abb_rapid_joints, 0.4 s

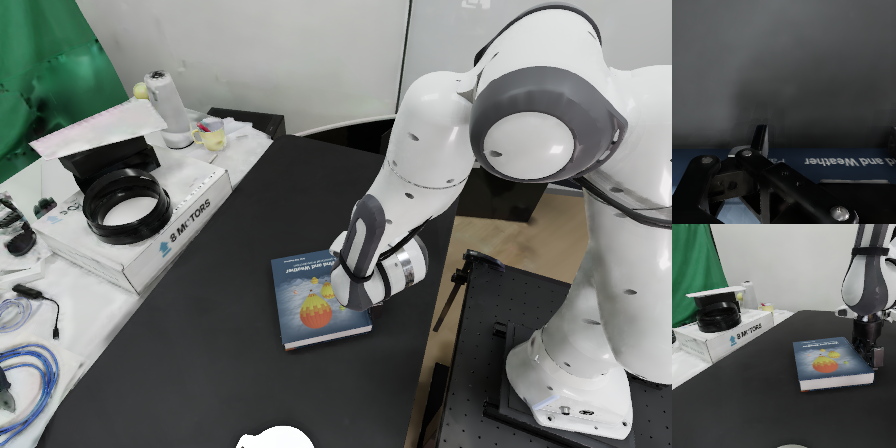R joints 4 28 -7 -148 39 175 -74, 386 -75 4, -3 0 -100, -56 83 1, 84. Camera 282 406 842, 24 -62 -75, -93 -36 0
MoveAbsJ [4.0,28.3,-6.8,-148.4,38.6,175.0,-74.3], vmax, fine, tool0;
g_MoveTo 84.2;

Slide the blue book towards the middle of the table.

MoveAbsJ [17.4,26.2,-11.4,-147.8,40.7,172.6,-55.7], vmax, fine, tool0;
g_MoveTo 84.1;
